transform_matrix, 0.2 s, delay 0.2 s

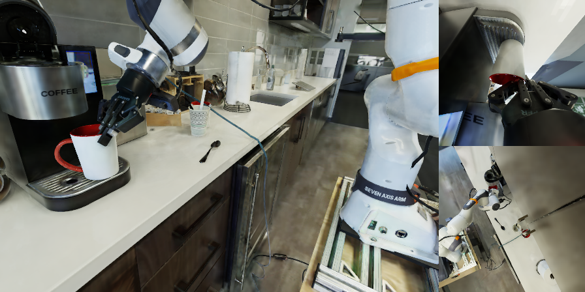R 541 403 143, 0 69 -73, -100 -4 -5, 9. Camera 85 642 342, 49 -77 -40, -83 -56 6
matrix: 0.065 -0.998 0.003 0.541 -0.725 -0.045 0.688 0.403 -0.686 -0.047 -0.726 0.143; gripper: 0.009

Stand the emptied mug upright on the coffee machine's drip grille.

matrix: 0.066 -0.998 0.012 0.552 -0.715 -0.039 0.698 0.410 -0.696 -0.055 -0.716 0.138; gripper: 0.036
